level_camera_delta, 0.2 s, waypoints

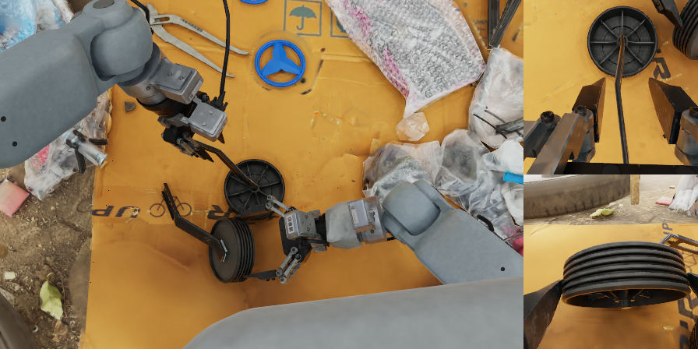R -39 1095 163, -94 31 -14, -14 2 99, 101. L -76 1020 312, 37 90 -21, -46 -2 -89, 35. Camera 1170, 0 97 26, 100 0 0

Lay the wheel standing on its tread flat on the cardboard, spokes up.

R500499502500500500487 L500500500500500500499
